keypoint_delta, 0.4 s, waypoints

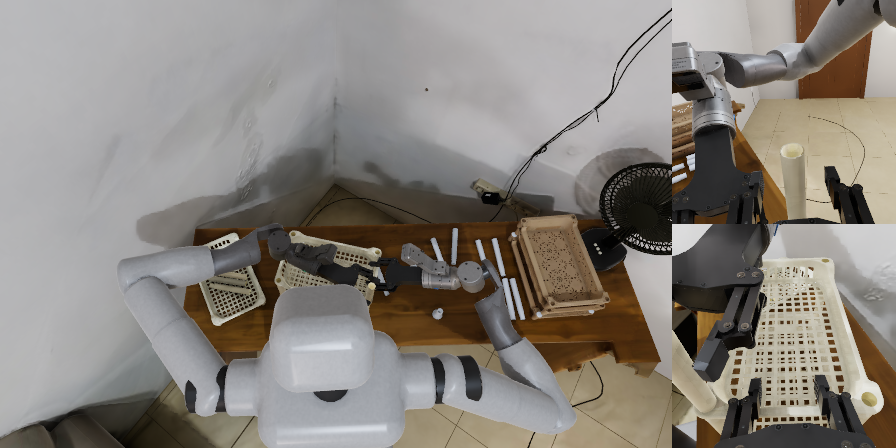R 110 1028 385, -91 38 19, 20 0 98, 48. L 96 961 315, 90 8 -43, -44 0 -90, 55. Camera 1246, 1 89 46, 100 -1 0

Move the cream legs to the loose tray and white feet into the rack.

R499505500500499500500499500 L500500500518500537483500466
